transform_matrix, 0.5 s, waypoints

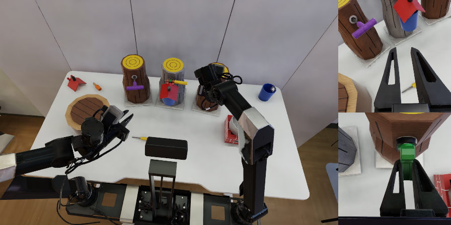R 420 -158 194, 68 -14 -72, -18 -98 1, 13. L 219 150 258, 87 -41 -27, -47 -86 -21, 19. Camera -154 -17 865, 55 4 -83, 10 -99 3
right matrix: 0.706 -0.179 0.685 0.420 -0.118 -0.984 -0.135 -0.158 0.698 0.015 -0.716 0.194; gripper: 0.013
left matrix: 0.143 -0.466 0.873 0.219 -0.310 -0.859 -0.407 0.150 0.940 -0.212 -0.268 0.258; gripper: 0.019

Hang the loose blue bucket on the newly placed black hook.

right matrix: 0.705 -0.179 0.686 0.423 -0.120 -0.984 -0.134 -0.158 0.699 0.013 -0.715 0.191; gripper: 0.029
left matrix: 0.143 -0.466 0.873 0.220 -0.310 -0.859 -0.407 0.150 0.940 -0.212 -0.267 0.258
